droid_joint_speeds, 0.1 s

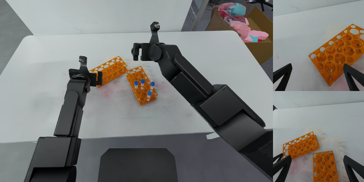R joints -32 12 44 -90 -42 -28 46, 653 -10 227, 69 43 -58, 32 -90 -29, 99. L joints 7 -8 -1 86 0 0 -35, 614 262 118, 84 8 -53, 0 -99 -14, 99. Torso joints 20. Base. Camera 221 24 623, 49 -1 -87, 0 -100 1

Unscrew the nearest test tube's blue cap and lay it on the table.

[-0.59, 0.10, 0.98, -0.09, -0.82, -0.51, 0.27, 0.01, 0.00, 0.00, 0.00, 0.00, 0.00, 0.00, 0.00, 0.01, 0.000, 0.000, 0.000, 0.00]
